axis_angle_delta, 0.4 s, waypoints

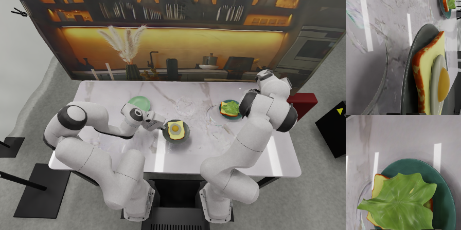R 578 -474 123, 11 60 -80, 4 -80 -60, 22. L 380 97 93, -19 -81 -56, -12 -54 83, 4. Camera -199 -8 1183, 53 3 -85, 2 -100 -2

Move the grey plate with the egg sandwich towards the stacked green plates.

right position: 0.0 0.0 0.0; rotation: 0.08 0.85 0.52 0.1; gripper: 2.2
left position: 0.8 12.2 -0.6; rotation: 0.73 -0.28 -0.63 3.1; gripper: 0.0
